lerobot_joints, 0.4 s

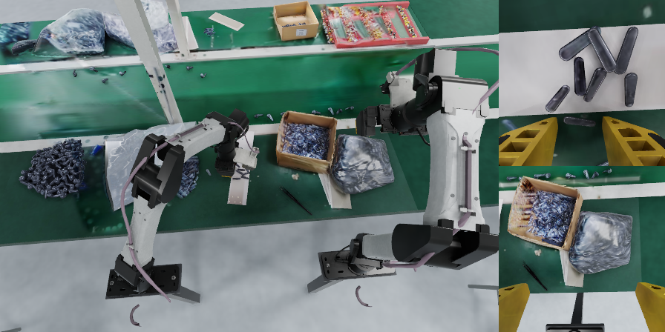R joints -13 78 97 -84 -6 -10, 274 -356 309, 43 2 -90, -2 -100 -3, 94. L joints -36 133 103 -60 0 66, 359 50 13, 0 0 -100, -98 21 -1, 39. Camera -122 -8 871, 49 -1 -87, -7 -100 -3
{"right_j1.pos": -13.5, "right_j2.pos": 77.8, "right_j3.pos": 96.7, "right_j4.pos": -84.3, "right_j5.pos": -6.3, "right_j6.pos": -10.1, "right_grip.pos": 100, "left_j1.pos": -36.3, "left_j2.pos": 132.8, "left_j3.pos": 102.6, "left_j4.pos": -59.6, "left_j5.pos": 0.3, "left_j6.pos": 66.0, "left_grip.pos": 41}

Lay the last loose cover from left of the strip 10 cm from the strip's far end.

{"right_j1.pos": -13.5, "right_j2.pos": 77.8, "right_j3.pos": 96.7, "right_j4.pos": -84.3, "right_j5.pos": -6.3, "right_j6.pos": -10.1, "right_grip.pos": 100, "left_j1.pos": -36.3, "left_j2.pos": 132.8, "left_j3.pos": 102.6, "left_j4.pos": -59.6, "left_j5.pos": 0.3, "left_j6.pos": 65.6, "left_grip.pos": 21}
